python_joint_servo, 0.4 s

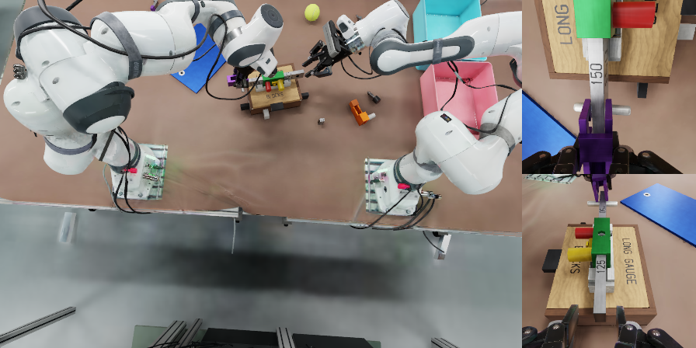R joints 125 -68 -104 -141 -51 154 -47, 380 -138 139, -15 69 -70, 97 23 1, 41. L joints 72 -21 -127 -121 -4 117 22, 308 133 149, 5 34 -94, -96 -24 -14, 27. Camera -246 9 1035, 22 1 -98, 6 -100 0
right.servo_j([2.190, -1.185, -1.808, -2.456, -0.885, 2.691, -0.823])
right.gripper.move(0.041)
left.servo_j([1.264, -0.375, -2.222, -2.105, -0.072, 2.037, 0.387])
left.gripper.move(0.027)

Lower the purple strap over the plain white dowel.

right.gripper.move(0.040)
left.servo_j([1.268, -0.384, -2.227, -2.107, -0.080, 2.045, 0.391])
left.gripper.move(0.000)
